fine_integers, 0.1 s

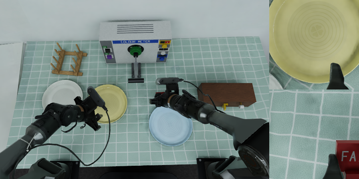R 292 -102 63, 44 24 -87, 13 -97 -20, 39. L 217 160 104, 27 -28 -92, -81 -59 -6, 35. Camera 3 -5 858, 38 2 -92, 0 -100 -2
29193,-10198,6280,-28298,-1220,-6764,3903,21682,15976,10390,26301,-13581,5726,3529

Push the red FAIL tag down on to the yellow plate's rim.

28514,-8332,7885,-26977,-4281,-8337,0,21226,15048,11485,25071,-16554,6454,3626
